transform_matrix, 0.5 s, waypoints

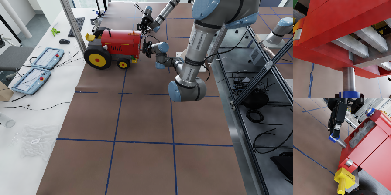R 486 -215 141, 25 91 -34, 75 4 66, 30. L 426 2 130, 46 -65 -61, -4 -70 71, 33. Camera 375 1114 1009, 2 -56 -83, -100 -3 0
right matrix: -0.615 0.748 0.248 0.486 0.420 0.044 0.907 -0.215 0.667 0.662 -0.341 0.141; gripper: 0.030
left matrix: 0.886 -0.045 0.461 0.426 0.301 -0.701 -0.647 0.002 0.352 0.712 -0.608 0.130; gripper: 0.033

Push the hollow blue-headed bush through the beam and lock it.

right matrix: -0.614 0.749 0.249 0.487 0.425 0.048 0.904 -0.214 0.665 0.661 -0.347 0.141
left matrix: 0.883 -0.050 0.466 0.446 0.300 -0.704 -0.644 0.000 0.360 0.709 -0.606 0.130; gripper: 0.000
